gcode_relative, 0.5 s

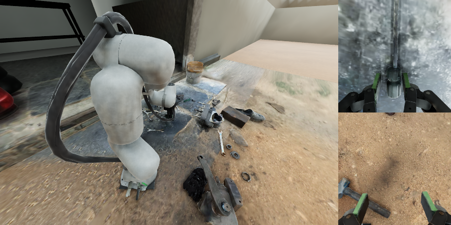R 301 -493 403, 46 0 -89, 1 -100 0, 91. L 159 689 69, 0 1 -100, 46 89 1, 42. Camera 151 81 714, 0 73 -69, 100 0 0

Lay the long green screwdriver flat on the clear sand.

T2 G91 G1 X0.6 Y0.7 Z0.0 A0.1 B-0.2 C-0.3 S23.5
